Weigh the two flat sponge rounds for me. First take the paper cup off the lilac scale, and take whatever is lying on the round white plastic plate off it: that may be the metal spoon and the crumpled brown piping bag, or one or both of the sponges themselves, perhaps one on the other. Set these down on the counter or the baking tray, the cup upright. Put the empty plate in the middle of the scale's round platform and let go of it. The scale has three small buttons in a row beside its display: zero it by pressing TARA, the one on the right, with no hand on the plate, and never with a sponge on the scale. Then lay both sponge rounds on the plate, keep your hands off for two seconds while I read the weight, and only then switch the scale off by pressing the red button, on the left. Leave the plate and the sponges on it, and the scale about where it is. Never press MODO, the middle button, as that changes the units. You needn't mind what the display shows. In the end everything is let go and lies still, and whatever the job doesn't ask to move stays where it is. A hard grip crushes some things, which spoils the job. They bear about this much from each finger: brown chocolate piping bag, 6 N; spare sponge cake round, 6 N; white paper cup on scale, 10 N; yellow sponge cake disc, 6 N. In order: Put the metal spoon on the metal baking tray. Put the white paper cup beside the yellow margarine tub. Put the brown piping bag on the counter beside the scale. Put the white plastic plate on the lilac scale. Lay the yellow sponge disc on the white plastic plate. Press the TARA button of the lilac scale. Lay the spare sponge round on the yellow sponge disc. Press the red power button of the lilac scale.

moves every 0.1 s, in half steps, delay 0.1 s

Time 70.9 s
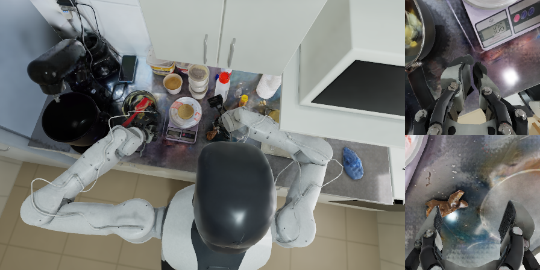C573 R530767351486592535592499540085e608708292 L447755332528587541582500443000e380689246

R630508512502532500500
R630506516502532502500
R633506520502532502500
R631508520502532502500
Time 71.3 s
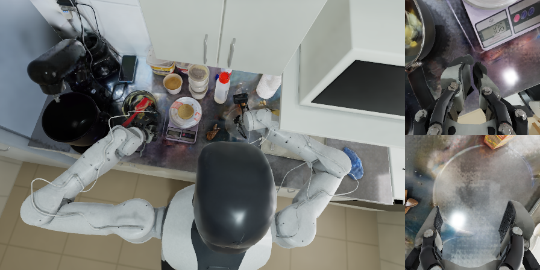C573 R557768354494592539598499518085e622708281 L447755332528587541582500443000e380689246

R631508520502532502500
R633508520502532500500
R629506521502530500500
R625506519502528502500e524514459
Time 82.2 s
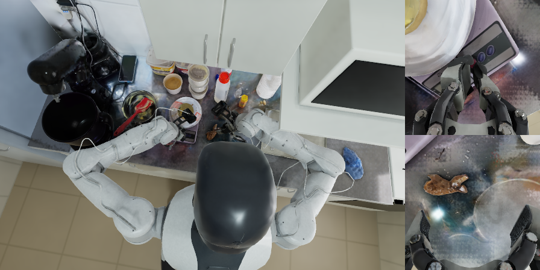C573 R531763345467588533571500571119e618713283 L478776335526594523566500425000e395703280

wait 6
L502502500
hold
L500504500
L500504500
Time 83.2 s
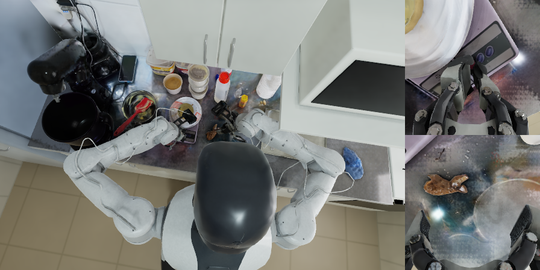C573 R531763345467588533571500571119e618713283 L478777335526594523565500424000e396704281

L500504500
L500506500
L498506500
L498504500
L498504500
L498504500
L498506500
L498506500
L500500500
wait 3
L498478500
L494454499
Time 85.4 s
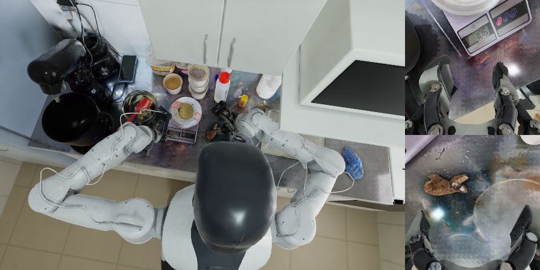C573 R531763345467588533571500571119e618713283 L455756330529589536578500438063e381691254

L483490494506490495540
L493498495502498498535
L500500496500500500521
L500500498498500500508
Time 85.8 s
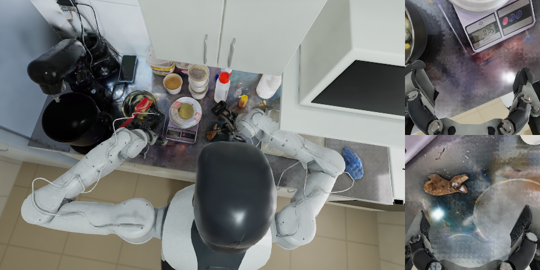C573 R531763345467588533571500571119e618713283 L452754329529586541582500443115e380689247

hold
hold
hold
hold
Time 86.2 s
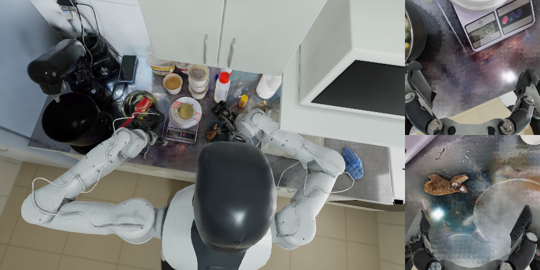C573 R531763345467588533571500571119e618713283 L452754329529587541582500443119e380689247

hold
hold
hold
hold
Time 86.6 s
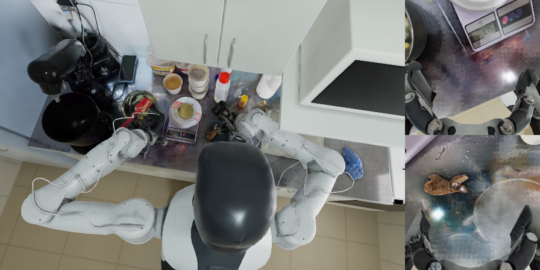C573 R531763345467588533571500571119e618713283 L452754329529587541582500443119e380689247

hold
hold
hold
hold
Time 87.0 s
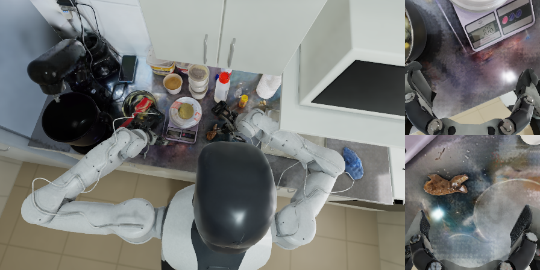C573 R531763345467588533571500571119e618713283 L452754329529587541582500443119e380689247

hold
hold
hold
hold
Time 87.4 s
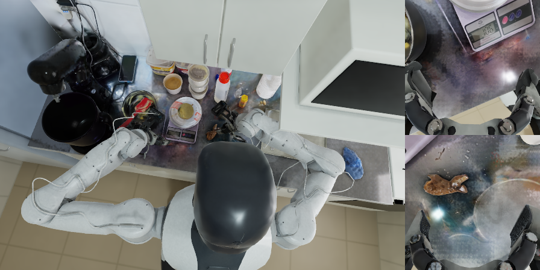C573 R531763345467588533571500571119e618713283 L452754329529587541582500443119e380689247

done
